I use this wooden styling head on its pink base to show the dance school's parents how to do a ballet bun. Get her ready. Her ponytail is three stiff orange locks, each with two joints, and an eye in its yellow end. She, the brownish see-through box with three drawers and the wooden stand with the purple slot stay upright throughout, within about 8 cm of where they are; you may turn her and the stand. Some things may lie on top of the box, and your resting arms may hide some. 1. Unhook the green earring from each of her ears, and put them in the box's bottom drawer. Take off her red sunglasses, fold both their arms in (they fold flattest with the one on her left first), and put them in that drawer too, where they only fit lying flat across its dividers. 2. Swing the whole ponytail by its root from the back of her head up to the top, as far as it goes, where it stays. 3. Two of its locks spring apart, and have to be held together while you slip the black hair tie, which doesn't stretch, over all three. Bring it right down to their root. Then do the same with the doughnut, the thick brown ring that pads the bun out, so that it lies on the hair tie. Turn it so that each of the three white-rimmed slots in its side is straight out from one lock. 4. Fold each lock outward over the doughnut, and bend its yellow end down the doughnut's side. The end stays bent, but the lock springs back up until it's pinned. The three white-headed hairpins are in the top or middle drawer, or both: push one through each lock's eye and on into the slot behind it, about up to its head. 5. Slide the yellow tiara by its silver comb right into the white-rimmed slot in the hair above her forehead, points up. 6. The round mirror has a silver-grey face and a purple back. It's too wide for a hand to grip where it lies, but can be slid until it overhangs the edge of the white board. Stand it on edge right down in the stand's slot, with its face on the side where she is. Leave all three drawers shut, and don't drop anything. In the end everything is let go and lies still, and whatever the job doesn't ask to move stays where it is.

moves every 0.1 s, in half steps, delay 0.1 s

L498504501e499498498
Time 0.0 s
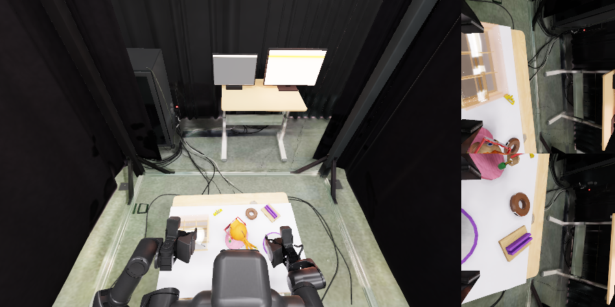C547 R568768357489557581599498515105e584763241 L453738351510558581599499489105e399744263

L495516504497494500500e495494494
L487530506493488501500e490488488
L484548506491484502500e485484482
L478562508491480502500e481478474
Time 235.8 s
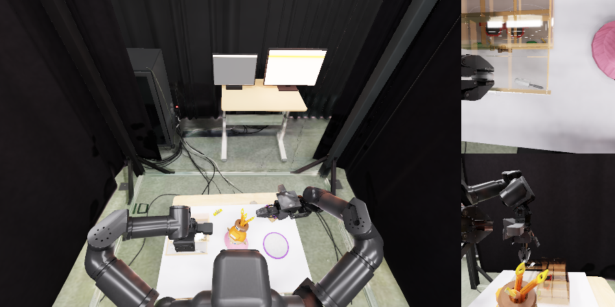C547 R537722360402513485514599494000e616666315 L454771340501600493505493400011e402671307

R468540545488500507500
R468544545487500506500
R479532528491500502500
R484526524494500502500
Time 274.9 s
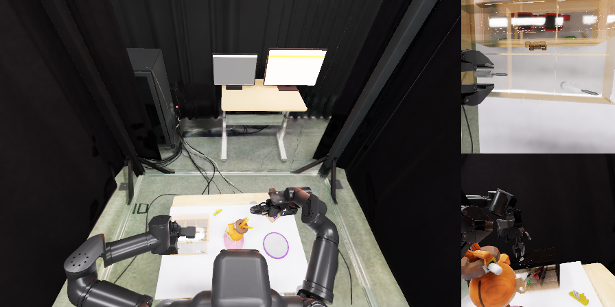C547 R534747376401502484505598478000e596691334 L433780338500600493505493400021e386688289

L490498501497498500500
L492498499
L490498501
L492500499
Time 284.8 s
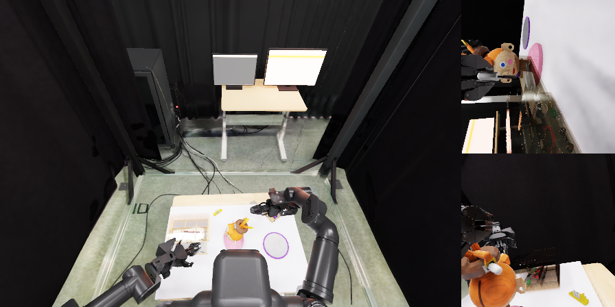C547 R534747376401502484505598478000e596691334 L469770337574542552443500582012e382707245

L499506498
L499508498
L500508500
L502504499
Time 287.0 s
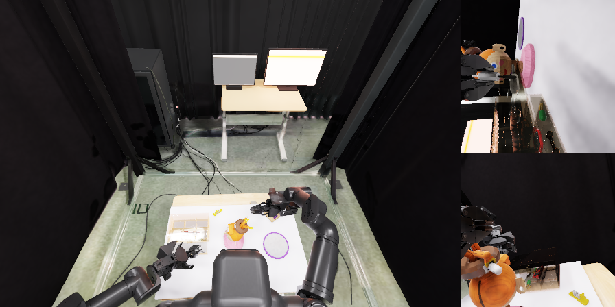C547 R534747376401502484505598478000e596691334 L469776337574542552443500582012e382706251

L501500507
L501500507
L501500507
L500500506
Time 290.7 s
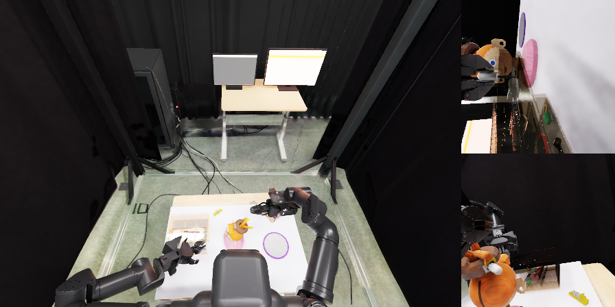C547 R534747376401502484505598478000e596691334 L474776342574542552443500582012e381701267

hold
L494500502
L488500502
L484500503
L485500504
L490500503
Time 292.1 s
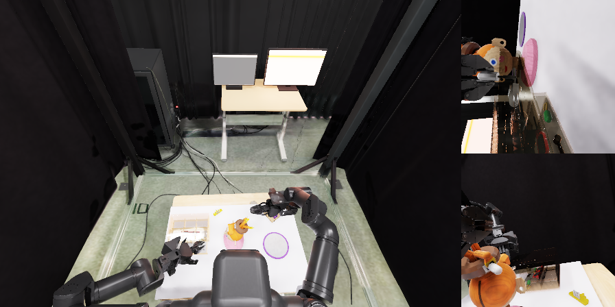C547 R534747376401502484505598478000e596691334 L474776342574542552443500582012e381702265

L507502496
L507502496
L506500498
L506500498
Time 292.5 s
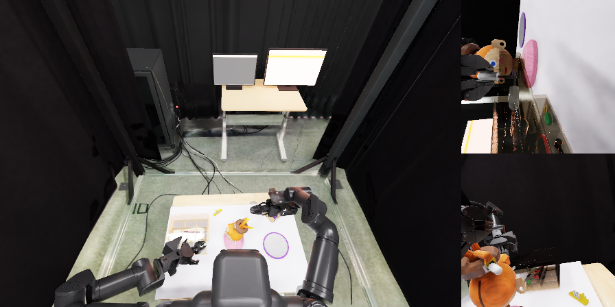C547 R534747376401502484505598478000e596691334 L475776341574542552443500582012e381701267

L506500500
L504502502
L501502504
L500502506
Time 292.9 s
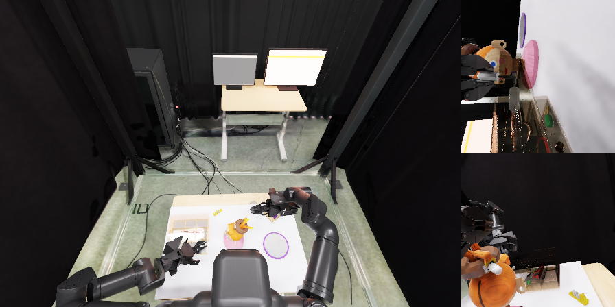C547 R534747376401502484505598478000e596691334 L476776342574542552443500582012e381701269

L500500506
hold
hold
hold
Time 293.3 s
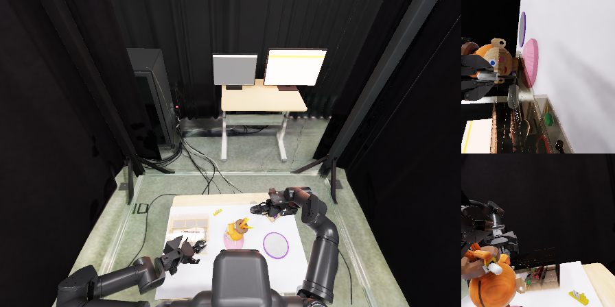C547 R534747376401502484505598478000e596691334 L476776342574542552443500582012e381701269

hold
L500488497
L500476494
L502468496
L502466496
L500466494
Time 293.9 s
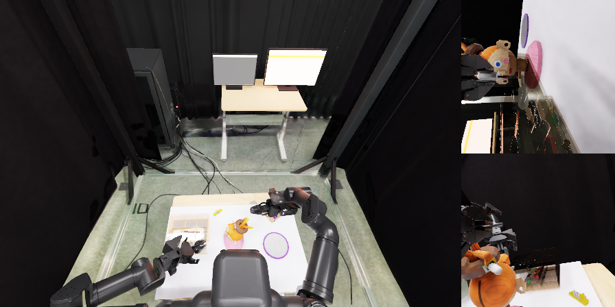C547 R534747376401502484505598478000e596691334 L475772341574543551443501582012e381703262

L502474496
L502476493
L501476486
L501474483
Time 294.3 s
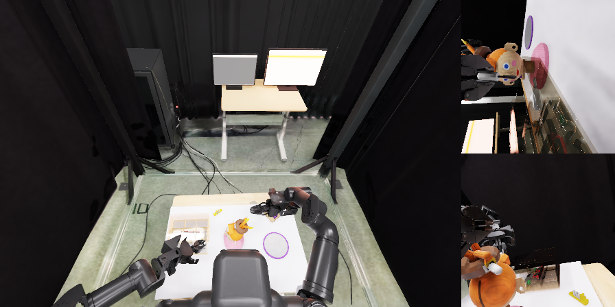C547 R534747376401502484505598478000e596691334 L475767340574543552443500582012e381706253

L501474483
L500478482
L499480477
L501482473
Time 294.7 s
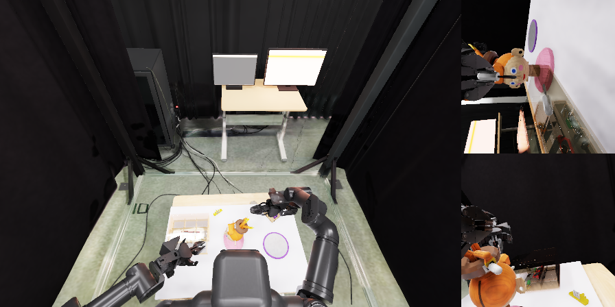C547 R534747376401502484505598478000e596691334 L475763336574542552443500582012e383708244

L502482475
L501488483
L500496494
hold
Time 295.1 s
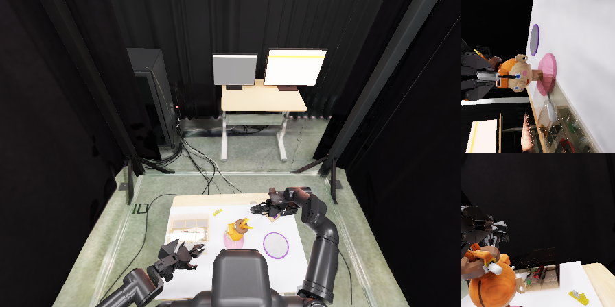C547 R534747376401502484505598478000e596691334 L475760332574542552443500582012e385709238

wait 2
R502502499503498497500e502496499
R500504494510494494500e504490499
R499508490519488489500e507482496
R500508484528480484500e509474495
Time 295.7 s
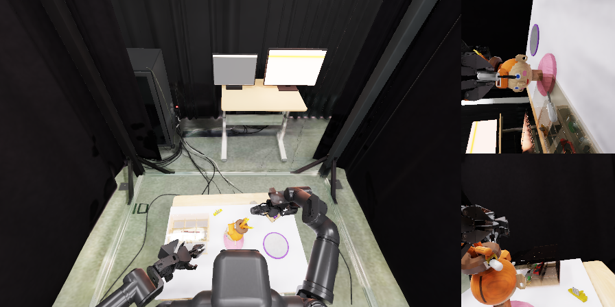C547 R535748375402506481509598483000e597690334 L475760332574542552443500582012e385709237

R500508484539474481500e510468494
R499506490550470479500e514460491
R499504498557468478500e515456487
R501496510566464479500e517452486
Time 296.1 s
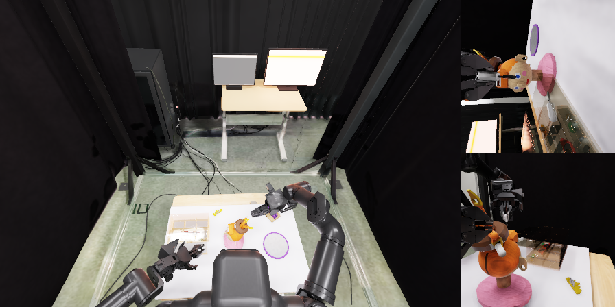C547 R536752373410529468525595516000e599684332 L475760332574542552443500582012e385709237

R497484524574462479500e519450482
R487468537582460483500e520446478
R476448549588458486500e521446475
R464428554592458491500e521448472
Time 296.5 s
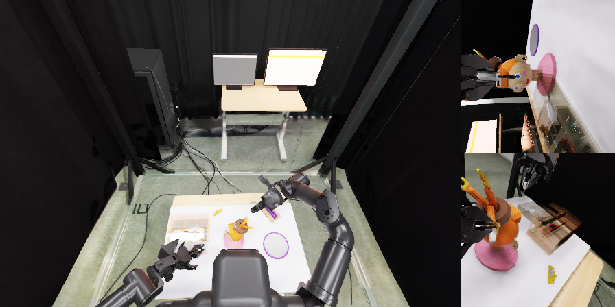C547 R536751379426561471527566570000e603675329 L475760332574542552443500582012e385709237

R451404554593458495500e521448469
R441386545592458498500e521452466
R432370531589458503500e521456466
R424364512585458507500e520460468
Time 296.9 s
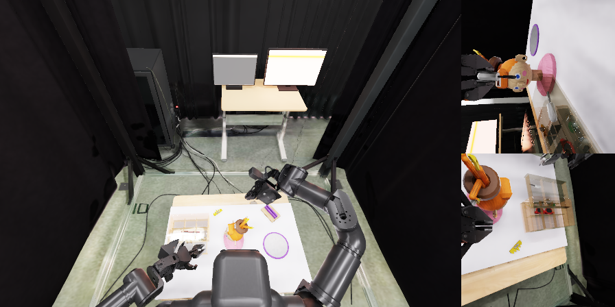C547 R527733389435576497503506600000e607665323 L475760332574542552443500582012e385709237

R425366495577460508500e517464467
R428374477569462507500e515468472
R439388468559466508500e514474473
R449408464546472508500e512480477
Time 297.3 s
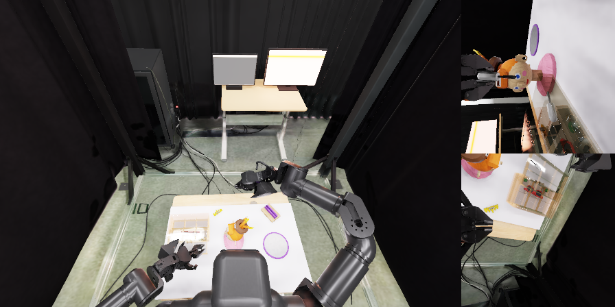C547 R512708389429568517477455586000e610659317 L475760332574542552443500582012e385709237

R463432468534480506500e509486482
R478460477521488503500e505492491
R491482489508494501500e503496495
R497494497
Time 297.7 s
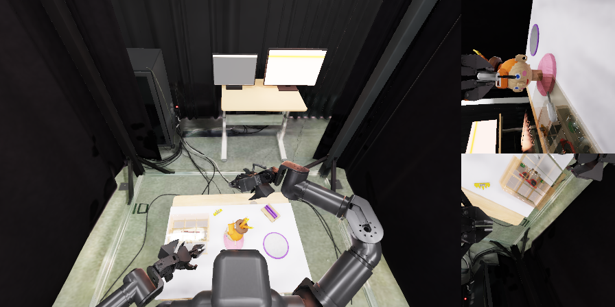C547 R506697384424562521470438572000e611656314 L475760332574542552443500582012e385709237

hold
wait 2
R500498503e500500500
R499498508507500502500e501502502
R498496520514500504500e501504502
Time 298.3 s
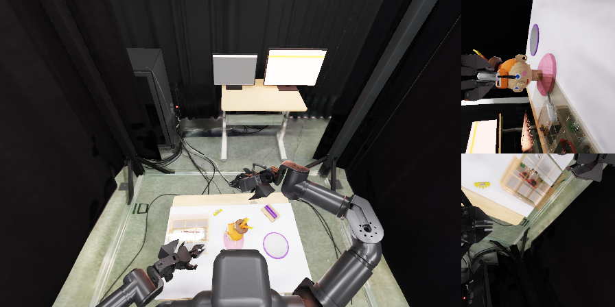C547 R506696384424561522469437571000e611656314 L475760332574542552443500582012e385709237

R499498527518500503500e501508504
R501498536524502503500e501510507
R498494538528500505500e501510507
R498490541534498506500e501512507
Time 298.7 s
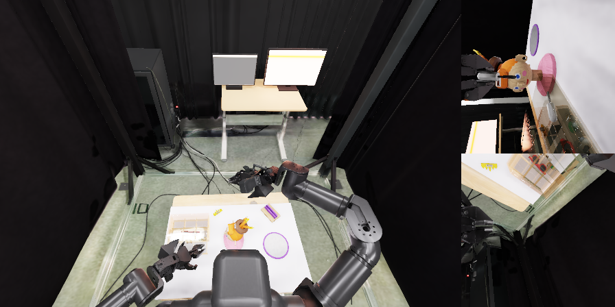C547 R505695390423555531471425560000e611658315 L475760332574542552443500582012e385709237

R498490541538496508500e501514510
R497492534538492508500e501516510
R498494528539490506500e501518510
R495496522540488508500e501518510
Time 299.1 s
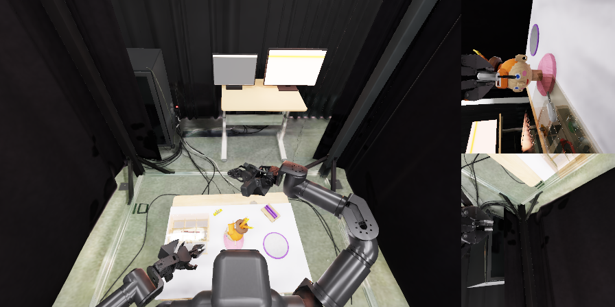C547 R504691397418540541474410535000e611660317 L475760332574542552443500582012e385709237

R493500511540484508500e501520510
R496508501540480508500e501520510
R495516488539476506500e501522510
R498526476535474504500e501522510
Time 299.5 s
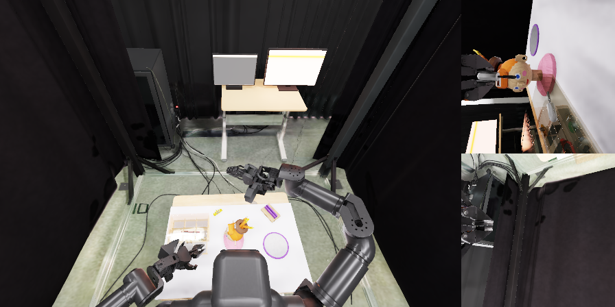C547 R503689398411521540477403501000e611664319 L475760332574542552443500582012e385709237

R499536464532470504500e501524510
R505546456528468502500e501524510
R513556450521466500500e502524509
R520564444517464499500e502524509
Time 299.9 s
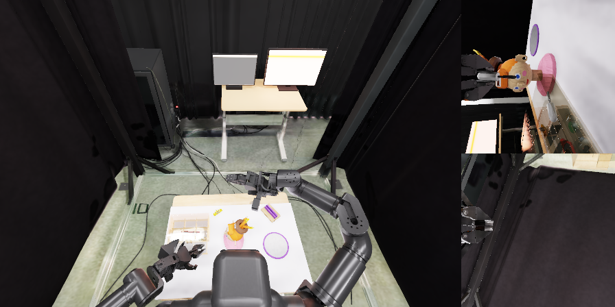C547 R502696390403511522483405473000e611668321 L475760332574542552443500582012e385709237

R529572441514464498500e502524509
R535578439510464497500e502524509
R544580440505464493500e501524507
R550578442499466493500e502524506
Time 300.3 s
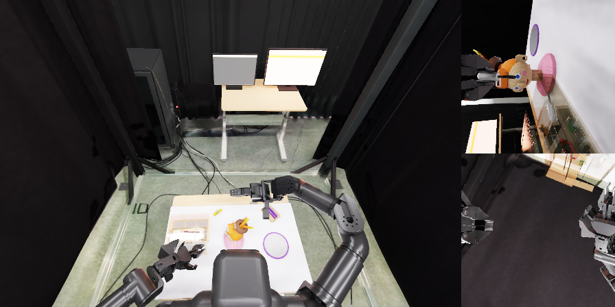C547 R508709377401511495492409459000e612672322 L475760332574542552443500582012e385709237

R556574445495470491500e502522506
R558572448492472491500e501520504
R561566454492474491500e501520504
R559560458489478491500e501520504
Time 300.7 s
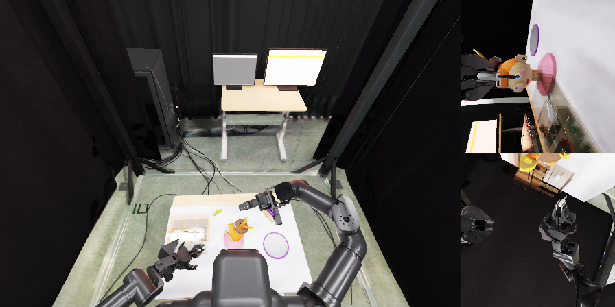C547 R519723365405516472496409460000e612676324 L475760332574542552443500582012e385709237

R556552464488480489500e501518504
R554546471488484489500e501516504
R545536475488486492500e500514503
R539530478489490493500e500512503
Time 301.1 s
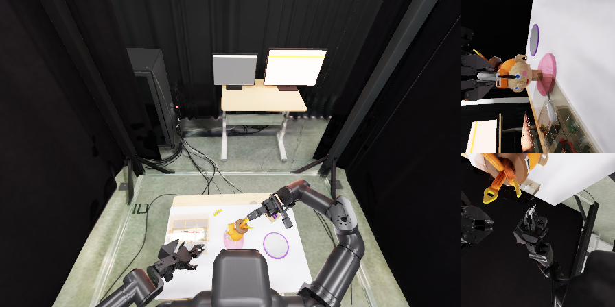C547 R530732358412520458495406466000e612679324 L475760332574542552443500582012e385709237

R531526484492492494500e501510502
R524518488493494495500e501508502
R513510494e500506500
R506504498e500502500
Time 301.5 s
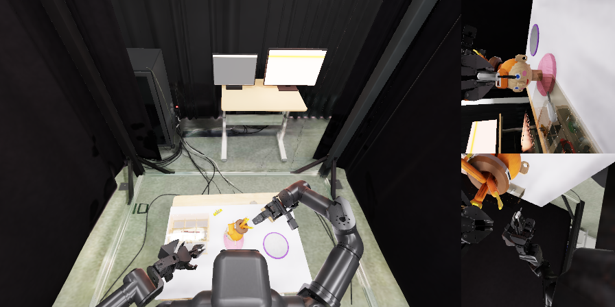C547 R536736355415521452493405470000e612681325 L475760332574542552443500582012e385709237

hold
hold
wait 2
R493522498
R483542496
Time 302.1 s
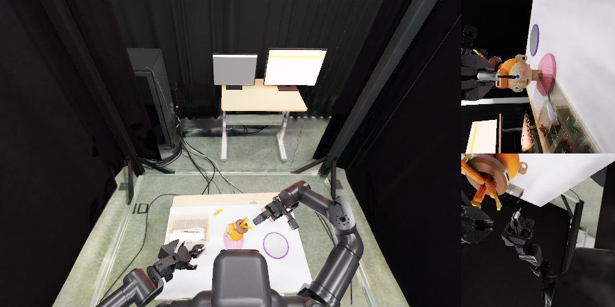C547 R536737355415521452493405470000e612682325 L475760332574542552443500582012e385709237

R480554488
R483552486
R490534488
R490528488
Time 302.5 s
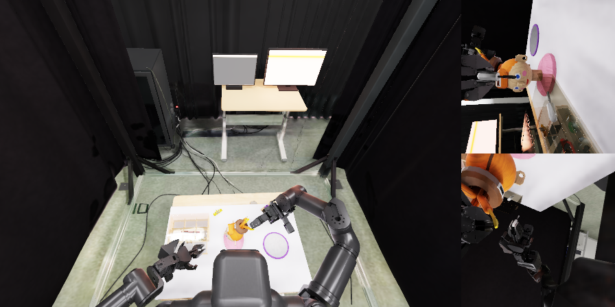C547 R533746353415521452493405470000e611686326 L475760332574542552443500582012e385709237

R489528491
R489526491
R489522493
R491518495
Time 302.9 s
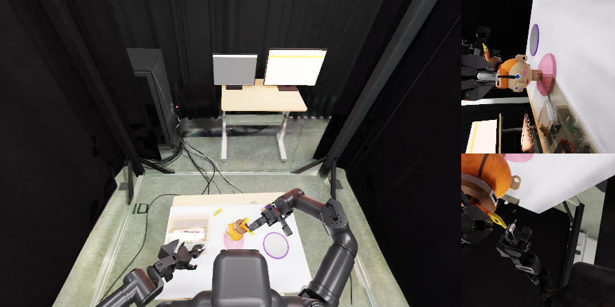C547 R531751352415521452493405470000e610688327 L475760332574542552443500582012e385709237

R492516496
R493512498
R491512502
R488510505
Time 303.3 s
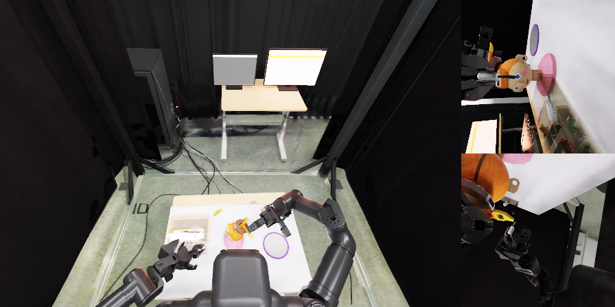C547 R530753352415521452493405470000e609690327 L475760332574542552443500582012e385709237

R488510505
R494506502
R497504500
R496504498
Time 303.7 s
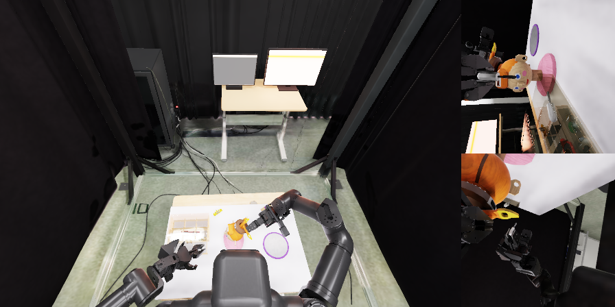C547 R529754353415520452493405471000e608690328 L475760332574542552443500582012e385709237

R496504498
R497504500
R497504500
R496504498
R496504498
R497504500
R497504500
R496504498
R496504498
R496504498
R496504498 L500500497e500500500
R496504498 L506502492495502497490e498498504
R496504498 L514502488491504492490e495494512
R496504498 L521504482485506489490e492490522
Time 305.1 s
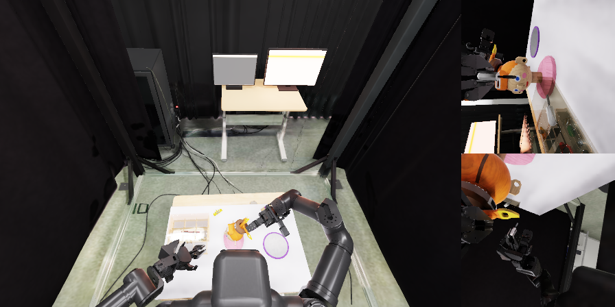C547 R529754353415520452493405471000e608690328 L476760331576542550444503583012e384708238

R497504497 L526506475479508484490e490486529
R497504497 L531504471475510482490e488484536
R496504498 L532502470470510480490e489484543
R497504500 L537498469468510477490e489484549
